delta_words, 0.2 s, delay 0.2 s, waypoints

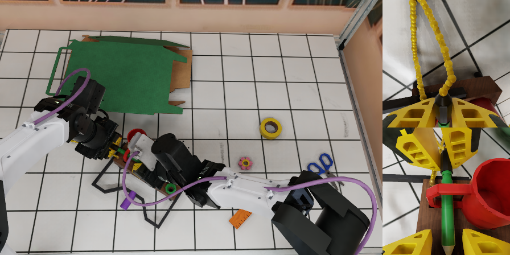R -87 785 286, -67 63 40, 48 -4 87, 26. L -164 790 328, 29 95 13, 47 -26 84, 13. Camera 859, 4 90 44, 100 -5 0

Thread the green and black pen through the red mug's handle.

R tipaway 0 close 1 L right 4 up 3 near 2 tipright 1 close 13
